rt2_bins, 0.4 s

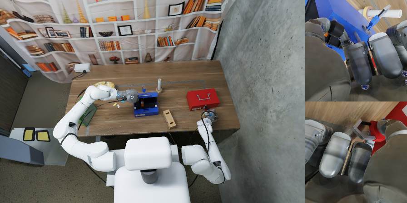R 432 -491 36, 51 19 -84, -3 98 20, 5, tips -49 -153 230, -49 -164 229, -27 -142 136, -6 -143 132, 16 -145 129. L 510 101 217, 61 4 -79, 5 -100 -1, 14, tips -45 157 223, -44 180 225, -21 153 128, 0 156 123, 20 157 118. Camera -143 -14 1345, 47 -3 -88, -8 -100 -1

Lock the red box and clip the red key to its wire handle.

0 127 128 128 81 125 128 255 128 128 128 128 128 128 128 128 128 128 128 128 128 128 128 97 127 101 128 138 128 255 128 128 128 128 128 128 128 128 128 128 128 128 128 128 128
